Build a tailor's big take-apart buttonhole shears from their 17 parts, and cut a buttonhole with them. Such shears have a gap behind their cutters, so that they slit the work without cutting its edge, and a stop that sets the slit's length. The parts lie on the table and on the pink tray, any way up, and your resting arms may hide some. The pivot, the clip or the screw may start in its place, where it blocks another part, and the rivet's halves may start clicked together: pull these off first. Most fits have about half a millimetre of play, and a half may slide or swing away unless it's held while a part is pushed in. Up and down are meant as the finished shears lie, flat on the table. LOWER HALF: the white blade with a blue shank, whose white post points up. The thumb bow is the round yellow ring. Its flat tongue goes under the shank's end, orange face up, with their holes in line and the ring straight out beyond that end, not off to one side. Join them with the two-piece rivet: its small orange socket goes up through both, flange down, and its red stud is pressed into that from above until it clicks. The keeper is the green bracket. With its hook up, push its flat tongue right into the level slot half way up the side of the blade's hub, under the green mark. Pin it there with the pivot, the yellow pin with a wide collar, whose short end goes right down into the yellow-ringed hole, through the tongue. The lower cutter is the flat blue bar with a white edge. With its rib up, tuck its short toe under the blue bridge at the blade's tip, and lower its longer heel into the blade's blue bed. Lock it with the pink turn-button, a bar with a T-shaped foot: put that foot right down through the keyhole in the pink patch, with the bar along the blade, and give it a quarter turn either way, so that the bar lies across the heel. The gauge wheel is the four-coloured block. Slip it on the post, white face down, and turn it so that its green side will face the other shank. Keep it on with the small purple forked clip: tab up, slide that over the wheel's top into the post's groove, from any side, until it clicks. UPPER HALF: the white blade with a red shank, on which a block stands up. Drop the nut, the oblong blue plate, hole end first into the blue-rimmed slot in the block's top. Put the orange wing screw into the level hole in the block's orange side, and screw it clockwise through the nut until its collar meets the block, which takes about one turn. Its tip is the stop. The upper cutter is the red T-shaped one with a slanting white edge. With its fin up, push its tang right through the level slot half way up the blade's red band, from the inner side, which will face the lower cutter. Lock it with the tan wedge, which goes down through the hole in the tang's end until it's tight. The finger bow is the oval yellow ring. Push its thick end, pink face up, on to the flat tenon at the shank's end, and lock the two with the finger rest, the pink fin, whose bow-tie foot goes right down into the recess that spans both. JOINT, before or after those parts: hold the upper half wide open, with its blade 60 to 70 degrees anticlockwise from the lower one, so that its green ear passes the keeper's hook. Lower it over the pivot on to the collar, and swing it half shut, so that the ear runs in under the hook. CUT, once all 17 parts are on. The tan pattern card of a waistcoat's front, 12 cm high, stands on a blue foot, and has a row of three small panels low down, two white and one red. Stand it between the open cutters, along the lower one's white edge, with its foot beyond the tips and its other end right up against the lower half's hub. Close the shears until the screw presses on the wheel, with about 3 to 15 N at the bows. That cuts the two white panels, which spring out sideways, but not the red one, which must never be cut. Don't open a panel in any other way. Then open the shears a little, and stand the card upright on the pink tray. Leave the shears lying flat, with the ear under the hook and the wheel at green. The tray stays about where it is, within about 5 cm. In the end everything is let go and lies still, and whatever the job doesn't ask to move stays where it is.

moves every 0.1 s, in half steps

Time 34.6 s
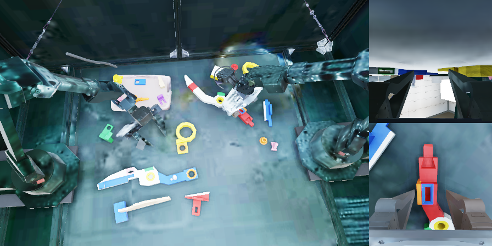C568 R548697341499600502424500436053 L477696312561552440571499571055

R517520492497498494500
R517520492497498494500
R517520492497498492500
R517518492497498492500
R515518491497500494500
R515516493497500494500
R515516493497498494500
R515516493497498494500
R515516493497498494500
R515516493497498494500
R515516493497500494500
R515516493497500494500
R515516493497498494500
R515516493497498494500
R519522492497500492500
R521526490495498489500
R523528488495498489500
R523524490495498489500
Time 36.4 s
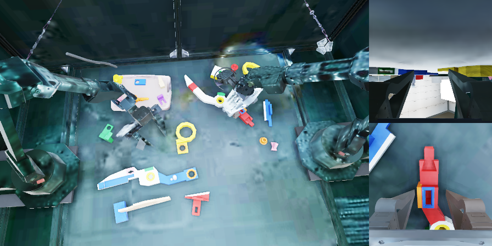C568 R548699340501600501424501435053 L477696312561552440571499571055

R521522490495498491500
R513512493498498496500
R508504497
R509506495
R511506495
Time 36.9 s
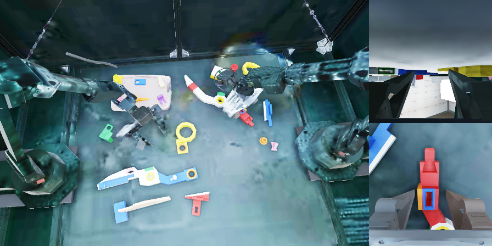C568 R549699340502600500424501435053 L477696312561552440571499571055

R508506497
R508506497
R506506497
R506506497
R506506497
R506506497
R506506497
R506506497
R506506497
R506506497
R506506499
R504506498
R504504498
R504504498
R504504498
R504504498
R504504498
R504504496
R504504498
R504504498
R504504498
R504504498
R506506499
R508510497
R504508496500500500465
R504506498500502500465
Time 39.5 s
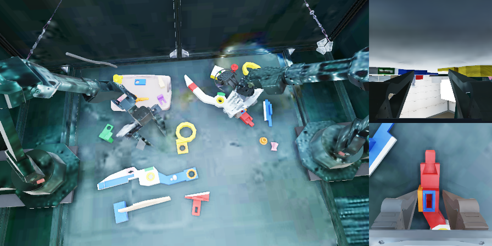C568 R549699340502600500424502435042 L477696312561552440571499571055

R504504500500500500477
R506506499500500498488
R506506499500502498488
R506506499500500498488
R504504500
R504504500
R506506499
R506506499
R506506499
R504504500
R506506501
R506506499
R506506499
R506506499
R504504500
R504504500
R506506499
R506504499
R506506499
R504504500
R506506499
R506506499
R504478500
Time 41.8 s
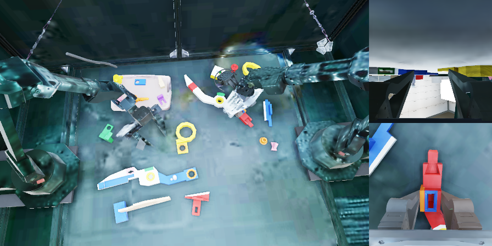C568 R550699340502600500424502435031 L477696312561552440571499571055

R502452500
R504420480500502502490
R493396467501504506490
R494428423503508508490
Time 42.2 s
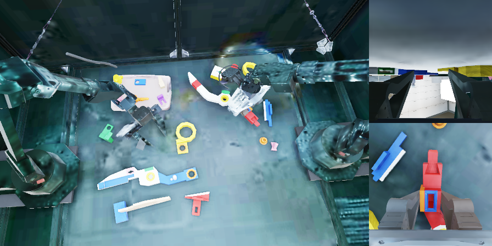C568 R552689336504600499422503437031 L477696312561552440571499571055

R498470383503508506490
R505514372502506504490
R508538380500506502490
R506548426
